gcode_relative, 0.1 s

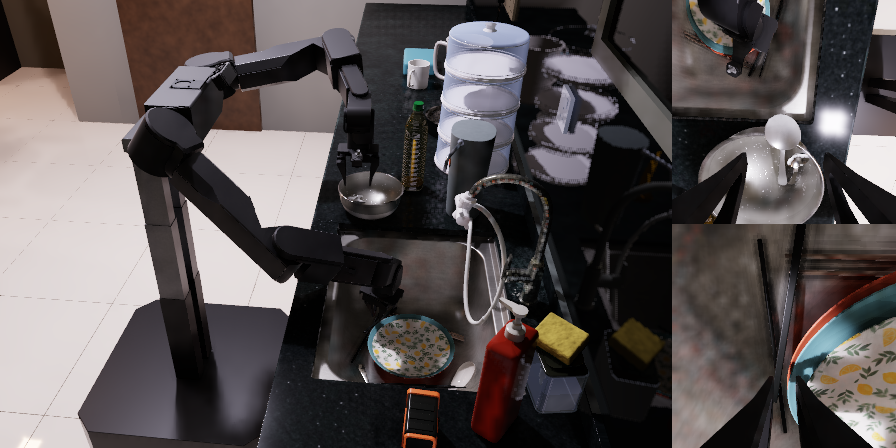R 502 -172 -172, -9 4 -99, 92 -38 -10, 17. L 431 -27 150, 1 -15 -99, -100 -4 -1, 60. Camera 520 -1363 932, -9 82 -56, 99 11 0

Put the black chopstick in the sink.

T1 G91 G1 X0.4 Y0.5 Z0.0 A0.0 B0.0 C0.0 S19.1
